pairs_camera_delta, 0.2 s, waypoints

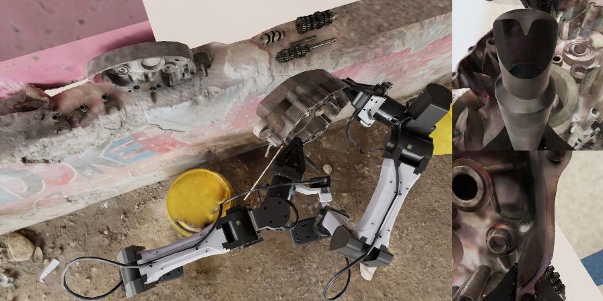R 286 -160 738, -72 -61 33, 38 -75 -54, 9. L 158 -15 686, 35 -91 23, 8 28 96, 11. Camera 1120, 0 -33 -95

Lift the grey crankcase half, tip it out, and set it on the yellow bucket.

R: position x=+2 y=+0 z=-101 rotation rx=+10.7 ry=+2.4 rz=+1.3 grip=-9 | L: position x=-4 y=-13 z=-66 rotation rx=+9.6 ry=+3.2 rz=+1.8 grip=-11
